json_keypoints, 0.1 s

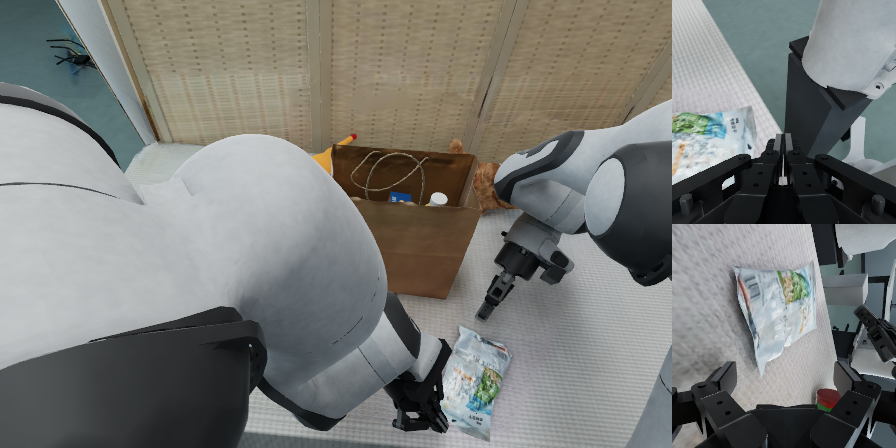R 394 -238 60, -68 46 -57, -47 32 82, 85. L 187 -132 82, -36 -60 -72, -87 49 2, 2. Camera 7 40 789, 63 3 -78, 9 -100 3
{"right": {"points": [476.1, -292.7, 128.3, 418.9, -254.5, 16.9, 369.7, -220.7, 103.0]}, "left": {"points": [229.6, -60.2, 167.8, 177.5, -127.0, 82.1, 196.2, -137.5, 81.6]}}

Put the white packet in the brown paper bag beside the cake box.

{"right": {"points": [474.0, -291.6, 131.7, 417.0, -253.6, 20.1, 367.8, -219.4, 106.2]}, "left": {"points": [227.9, -81.0, 153.2, 177.1, -150.1, 68.6, 194.6, -160.0, 68.6]}}
